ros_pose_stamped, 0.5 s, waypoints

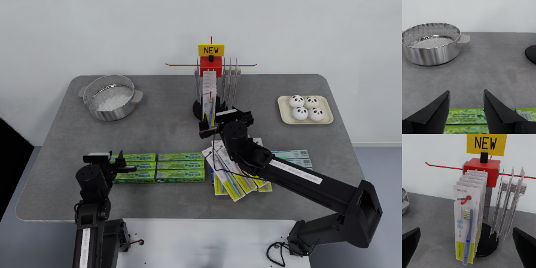R 355 -34 290, 95 26 -20, 27 -96 1, 92. L 246 315 201, 94 1 -35, 2 -100 1, 33. Camera -153 3 918, 56 3 -83, 2 -100 -2
right_pose: {position: {x: 0.3549, y: -0.0342, z: 0.2904}, orientation: {x: -0.766, y: -0.109, z: -0.628, w: 0.080}}
right_gripper: {position: 0.0920}
left_pose: {position: {x: 0.2456, y: 0.3155, z: 0.2013}, orientation: {x: -0.820, y: -0.011, z: -0.572, w: 0.001}}
left_gripper: {position: 0.0331}

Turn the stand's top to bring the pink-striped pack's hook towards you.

right_pose: {position: {x: 0.3548, y: -0.0343, z: 0.2904}, orientation: {x: -0.767, y: -0.109, z: -0.628, w: 0.080}}
left_pose: {position: {x: 0.2367, y: 0.3281, z: 0.2073}, orientation: {x: -0.821, y: -0.007, z: -0.571, w: 0.002}}
left_gripper: {position: 0.0339}
